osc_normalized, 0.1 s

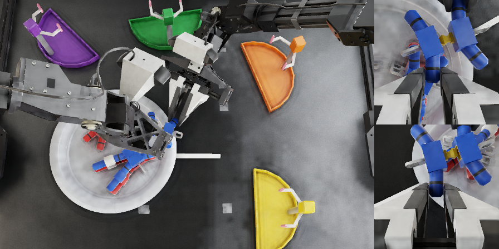R 68 22 63, -82 43 -37, 49 87 -7, 14. L 25 82 96, 6 -21 -98, -49 -86 15, 14. Camera -160 2 802, 28 0 -96, 0 -100 0

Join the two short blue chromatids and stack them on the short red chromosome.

[0.007, 0.017, 0.000, 0.008, 0.000, 0.022, 1.00, 0.002, 0.002, -0.002, 0.000, 0.000, 0.000, 1.00]
